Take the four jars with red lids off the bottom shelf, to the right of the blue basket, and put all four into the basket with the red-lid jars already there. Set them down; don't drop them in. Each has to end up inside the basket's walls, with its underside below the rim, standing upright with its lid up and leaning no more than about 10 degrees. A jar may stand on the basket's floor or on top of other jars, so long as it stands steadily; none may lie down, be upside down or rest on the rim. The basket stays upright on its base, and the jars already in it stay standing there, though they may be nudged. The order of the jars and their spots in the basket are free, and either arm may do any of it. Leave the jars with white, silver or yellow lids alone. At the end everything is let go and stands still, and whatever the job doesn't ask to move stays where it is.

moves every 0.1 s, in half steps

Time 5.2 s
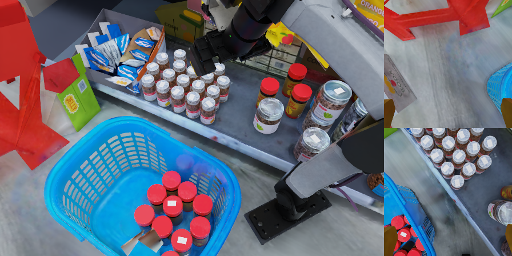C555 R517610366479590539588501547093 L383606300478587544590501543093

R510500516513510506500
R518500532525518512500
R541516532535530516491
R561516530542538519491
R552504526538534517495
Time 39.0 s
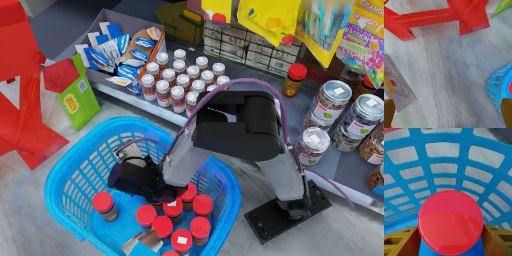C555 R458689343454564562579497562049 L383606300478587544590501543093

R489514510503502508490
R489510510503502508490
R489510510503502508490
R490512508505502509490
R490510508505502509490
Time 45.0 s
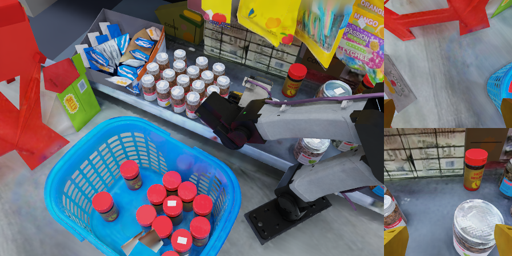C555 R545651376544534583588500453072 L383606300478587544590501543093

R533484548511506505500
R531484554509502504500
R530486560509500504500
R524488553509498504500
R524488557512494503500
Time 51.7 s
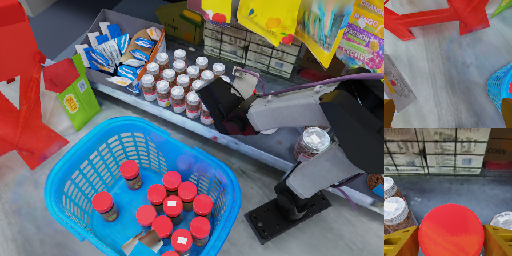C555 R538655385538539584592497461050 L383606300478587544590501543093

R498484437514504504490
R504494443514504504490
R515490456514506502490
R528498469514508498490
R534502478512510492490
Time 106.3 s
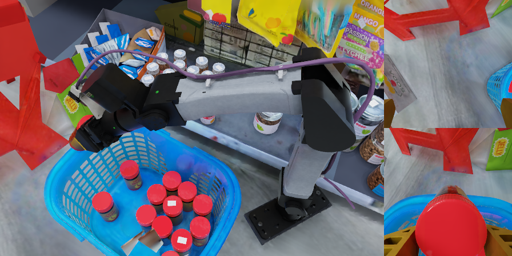C555 R445636340429566524545517588050 L383606300478587544590501543093

R531536490495498478490
R535540490494498475490
R535538490496498476490
R535538492495498478490
R532534493497500479490
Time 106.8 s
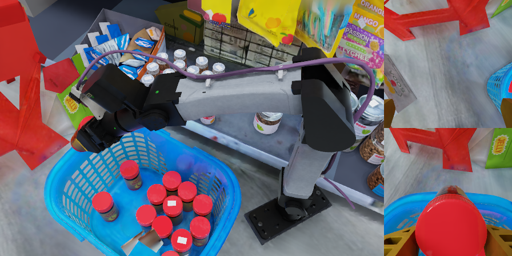C555 R446637339430568523545516588050 L383606300478587544590501543093

R527530493495500482490
R523524493496500485490
R518518495499500488490
R511512496499500493490
R511510496499500493490
R518504495509488489490
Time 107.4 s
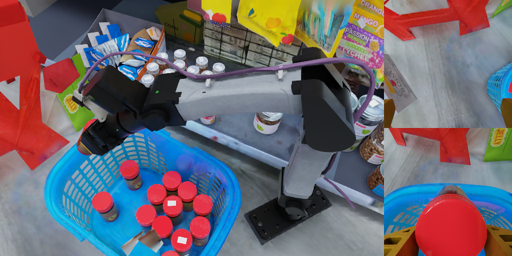C555 R448639339433571523546515588050 L383606300478587544590501543093

R524494491521476483490
R543486487525472479490
R561476486525472479490
R574484477516482479490
R577488471508492482490
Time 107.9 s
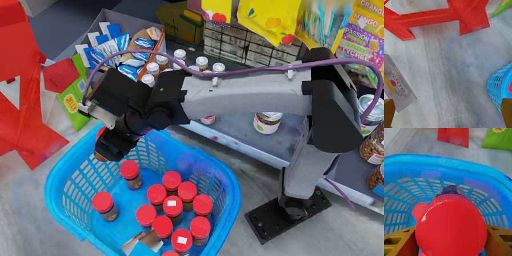C555 R455642336442579520536503593050 L383606300478587544590501543093

R569514465503498479490
R559546467499502473490
R551560475497506472490
R539570478497510472490
R526580477495512472490
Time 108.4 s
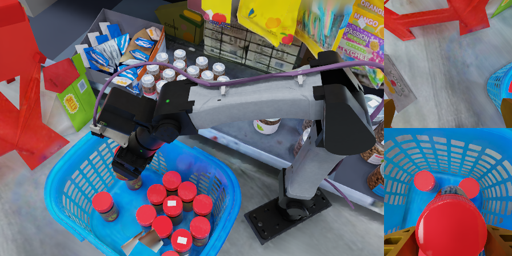C555 R466649327455588515534501594050 L383606300478587544590501543093

R516580479496510474490
R509588480493510477490
R505588480490508482490
R498580481491508487490
R497586488492508490490
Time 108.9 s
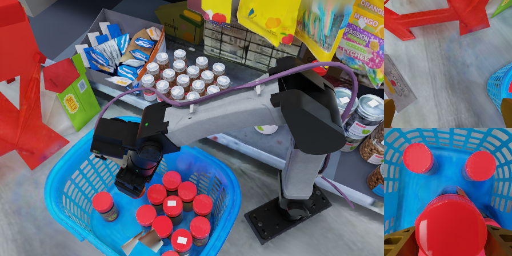C555 R467664323470595512538500593050 L383606300478587544590501543093

R495588498493508490490
R497586503494508493490
R502590505495506491490
R507588508497506492490
R510582507499504493490
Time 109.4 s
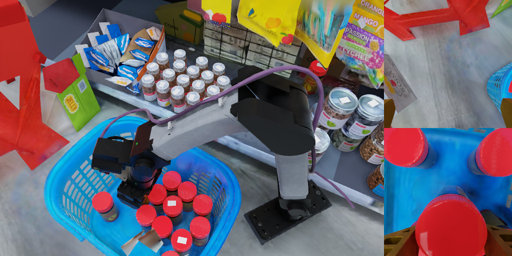C555 R467680322477597509540501592050 L383606300478587544590501543093

R510560507499504493490
R515550507499504493490
R519544506501504494490
R522546505499504493490
R524546505499504493490
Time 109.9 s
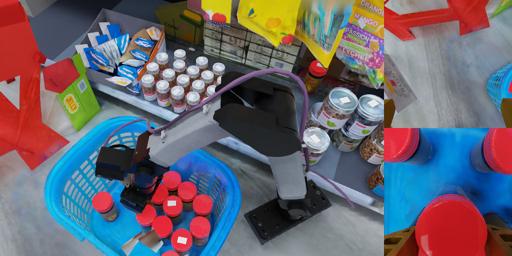C555 R468687322479597509540500592050 L383606300478587544590501543093

R523540506500504491490
R526536505500504491490
R529534504501502489490
R533536504500502487490
R538540504500502485490
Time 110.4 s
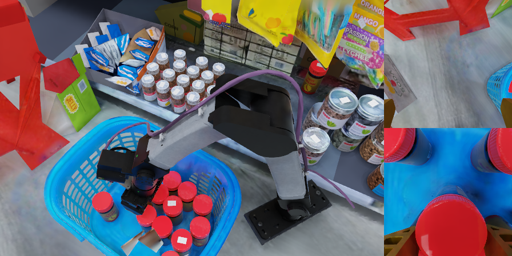C555 R467690322479597509540500592050 L383606300478587544590501543093

R542540504499502484490
R542538504499502484490
R542534504499502484490
R544534505499502482490
R544534505499502482490
R545534503499502482490
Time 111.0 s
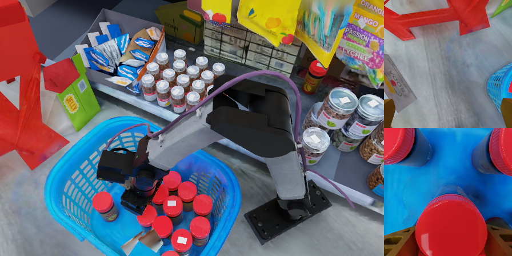C555 R467691322478597509541501591050 L383606300478587544590501543093

R545532503499502482490
R542530504499502484490
R543526502499500484490
R540524499499500484490
R536520494499498484490
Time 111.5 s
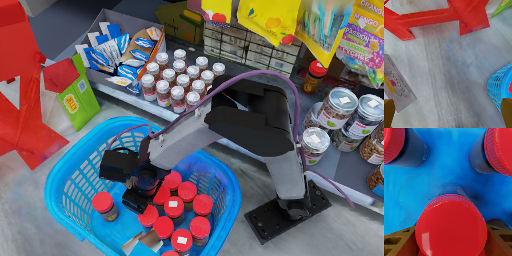C555 R467692323478597509542501591050 L383606300478587544590501543093

R535520496499498484490
R535520496499498484515
R535520496499498484515
R535520496499498484513
R531514494500498487500
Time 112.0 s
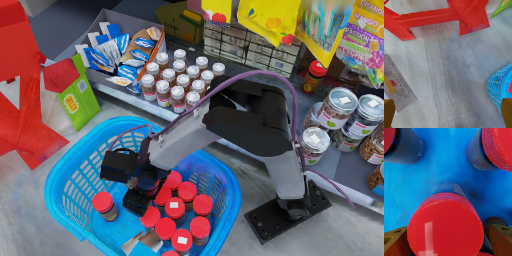C555 R469693323480597510542500591064 L383606300478587544590501543093

R527510495499498488500
R525510494499498488500
R526480496501498487500
R526452496504500486500
R530428501506508487500
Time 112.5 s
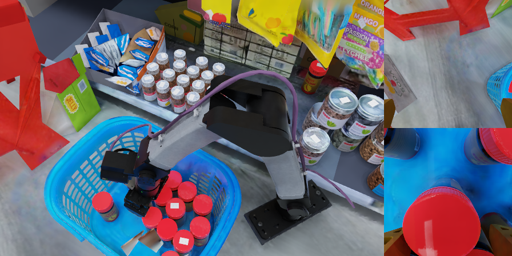C555 R471693323484598510543498590064 L383606300478587544590501543093

R525404507508514493500
R529376513514526504500
R532356517519536515500
R528346520523544526509
R520348523528548535509
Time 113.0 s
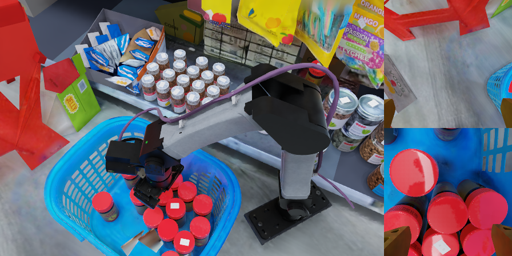C555 R482676325491598517556491582070 L383606300478587544590501543093

R522362530531550538509
R524374535534552537500
R529384542537552539500
R529386546538552542500
R537396554540552542500
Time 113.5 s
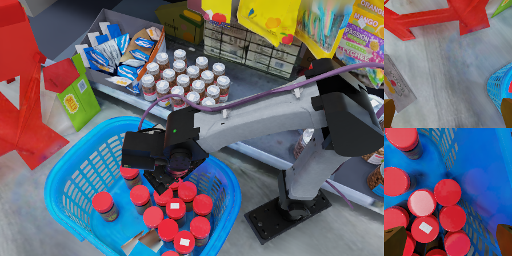C555 R491660329488592537577485562076 L383606300478587544590501543093

R540402562540552542500
R544414568541552541500
R548424573542552539500
R528434559535540534500
R534438561535538534500
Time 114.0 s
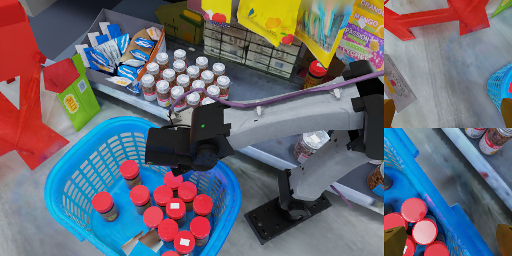C555 R502654337492584554590483539076 L383606300478587544590501543093

R538440566537540534500
R533444559533534533500
R535442562538536533500
R537444568541538534500
R527448556538532533500
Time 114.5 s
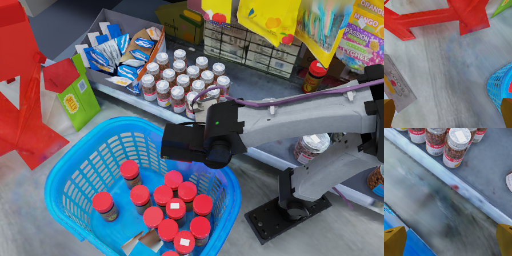C555 R514653347503574567597482516076 L383606300478587544590501543093

R526446563541534534500
R526444569544538538500
R541448578550542536500
R545446580552544535500
R526444564548532535500
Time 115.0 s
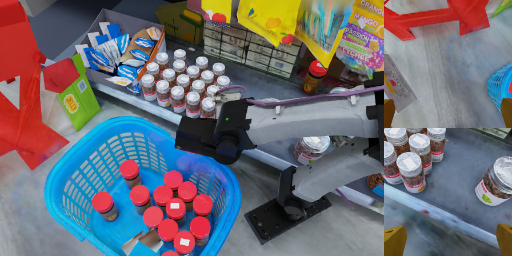C555 R526653356516564575598482494076 L383606300478587544590501543093

R525448566547530528500
R531452571547530522500
R527452565544528518500
R529452566546528514500
R531452571550528512500
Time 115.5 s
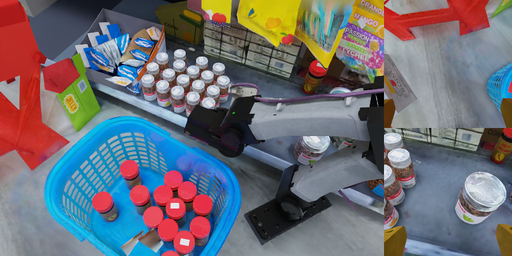C555 R536653364531552579595484473076 L383606300478587544590501543093

R527454565546526510500
R531454567545526507500
R533448572548528506500
R531448567547526508500
R535444569547528504500
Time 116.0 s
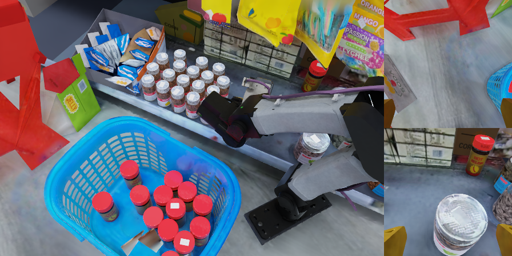C555 R549655374550540577586483452076 L383606300478587544590501543093

R537440572549530503500
R536440569548528502500
R541440569547530499500
R545436571547530499500
R544434568547530499500
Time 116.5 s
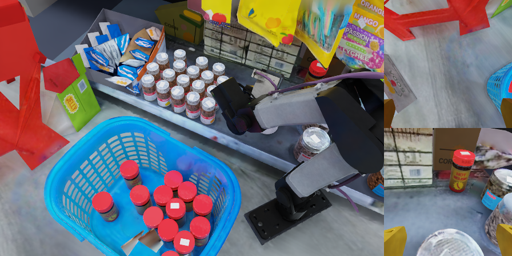C555 R560656384566529570575483436076 L383606300478587544590501543093

R544428573548528500500
R540420580549528503500
R538416577548526505500
R541420578547522504500
R542420585548520506500
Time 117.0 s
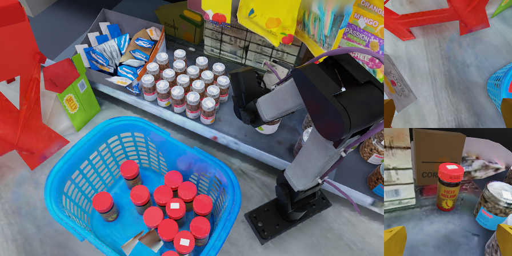C555 R571656393577520561564482425076 L383606300478587544590501543093

R539422584546516506500
R533430577542512508500
R528436568539506507500
R525442560536504508500
R523446556534504507500
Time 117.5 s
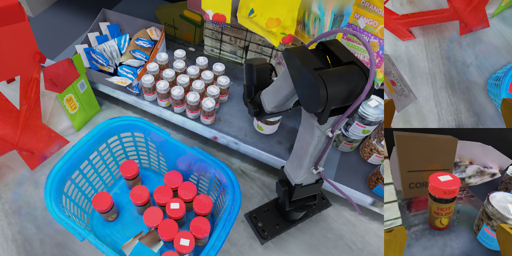C555 R581658400582518554557481420076 L383606300478587544590501543093

R512440551534502507500
R509436548536502508500
R508436541534502507500
R511440538534502507500
R512442536532502506500
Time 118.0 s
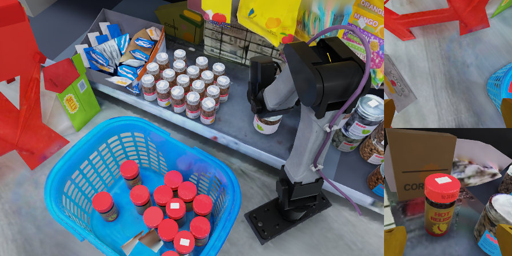C555 R584659402583518553555481419076 L383606300478587544590501543093

R511442538532502506500
R511440538532502506500
R507438538534502507500
R503436537535502505500
R499436537535500505500
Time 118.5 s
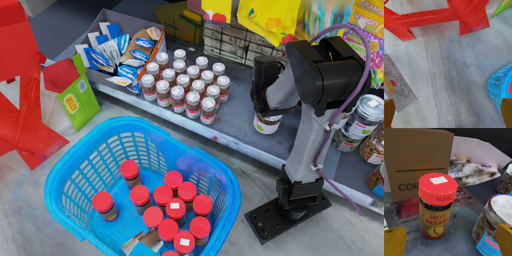C555 R587660402584519551554480418076 L383606300478587544590501543093

R497436536535500505500
R497434536535500505500
R498434534535502505500
R497440530533500504500
R498452519527500504500
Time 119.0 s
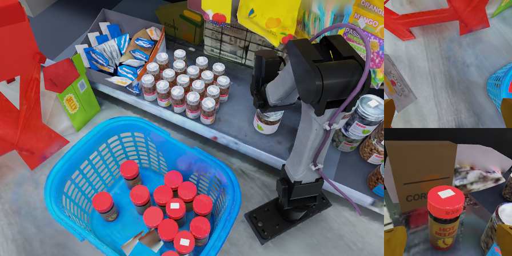C555 R586656406583517552555486417076 L383606300478587544590501543093

R500466509519500502500
R499474506514500502500
R498480504510500502500
R499484502508500502500
R500488500
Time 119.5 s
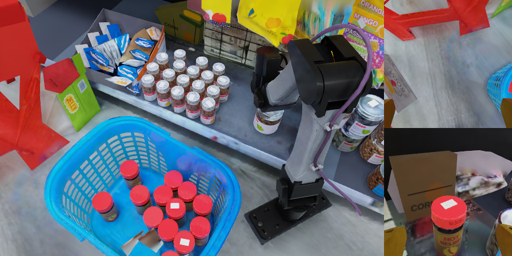C555 R586652407583513554555494417076 L383606300478587544590501543093

R500496500
hold
hold
hold
R497526497493488510500
R494550493488476521500
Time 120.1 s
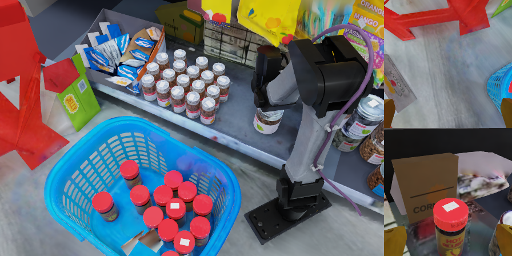C555 R586652408582514556557496418076 L383606300478587544590501543093

R505560494487472525500
R517568492483474523500
R527562512486480516500
R527550528489486510500
R522540534493490506500
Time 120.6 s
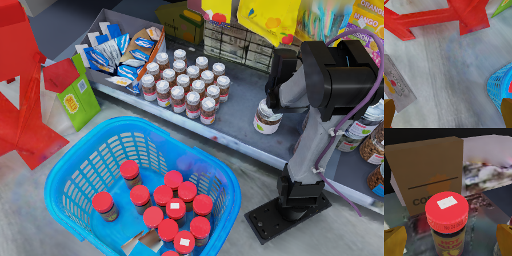C555 R592657409575524562564499423076 L383606300478587544590501543093

R509534533494492504500
R511528529495492502500
R514524522496496500500
R518528519494498499500
R514530517494498499500
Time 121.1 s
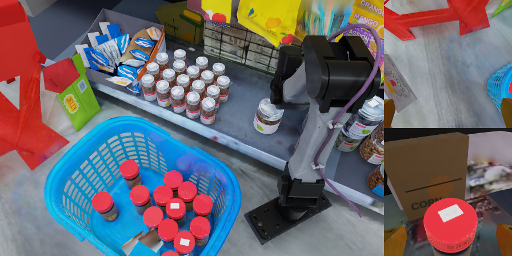C555 R596659413574525563565500424076 L383606300478587544590501543093

R508526512494496499500
R508526510
R511526509496498500500
R513528510
R513528510494500499500
